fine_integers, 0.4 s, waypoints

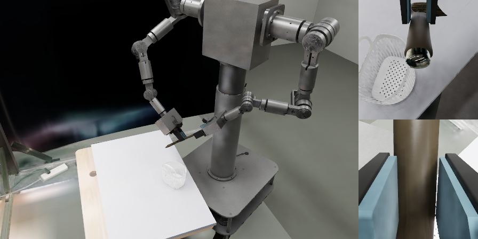R 321 -71 241, -13 72 -68, 95 28 12, 16. L 284 17 306, 29 -68 -67, -95 -29 -12, 82. Base. Camera 1239 757 1201, -61 -56 -56, -68 73 0
32099,-7126,24109,-14148,-20037,-7529,1580,28430,1711,30561,20118,-15800,10017,8200,0,0,0

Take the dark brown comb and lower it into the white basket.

32100,-7128,24106,-14130,-20039,-7523,856,28567,1001,29975,20089,-15727,9985,4543,-14,-15,-2
